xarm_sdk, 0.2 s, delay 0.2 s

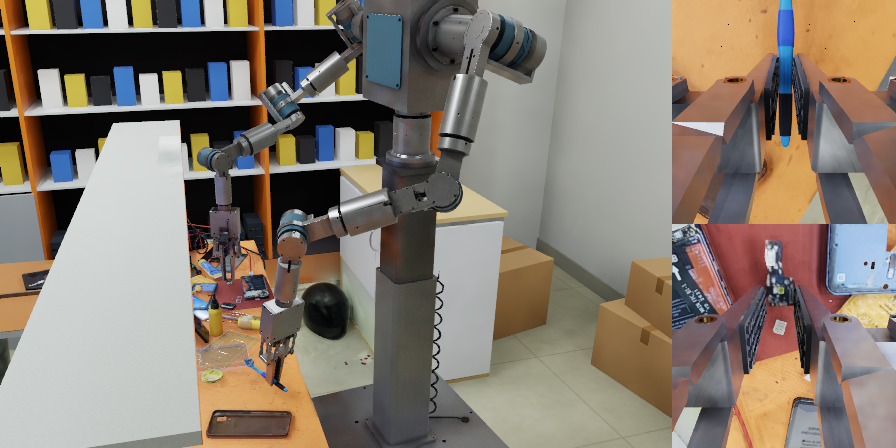R 459 -272 43, 0 0 -100, 91 -42 0, 19. L 489 320 52, 7 -25 -97, -94 -35 2, 9. Base. Camera 807 1512 863, -34 -87 -34, -93 37 0
right.set_servo_cartesian([459.2, -272.0, 42.9, 180.0, 0.0, 64.9])
right.set_gripper_position(169)
left.set_servo_cartesian([489.0, 319.7, 52.1, 178.8, -14.8, -69.4])
left.set_gripper_position(80)
base.move(0.0, 0.0, 0.0)

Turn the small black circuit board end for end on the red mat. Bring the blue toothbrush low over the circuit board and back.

right.set_servo_cartesian([459.4, -273.2, 35.2, 179.9, -0.1, 64.8])
right.set_gripper_position(45)
left.set_servo_cartesian([489.7, 324.7, 41.8, 178.8, -14.8, -69.4])
left.set_gripper_position(0)
